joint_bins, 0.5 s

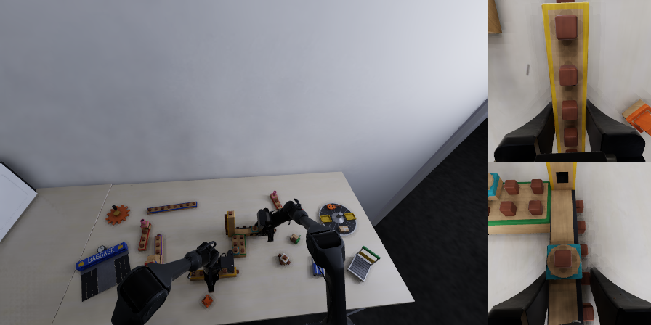R joints 9 133 -87 48 55 -112, 416 -99 18, -2 61 -79, 100 3 0, 43. L joints -41 107 -53 -3 41 48, 225 105 20, -1 0 -100, -100 -6 1, 31. Camera -40 7 971, 69 -4 -72, -3 -100 2

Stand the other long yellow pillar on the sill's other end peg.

128 128 128 128 128 128 76 129 128 128 128 127 128 121
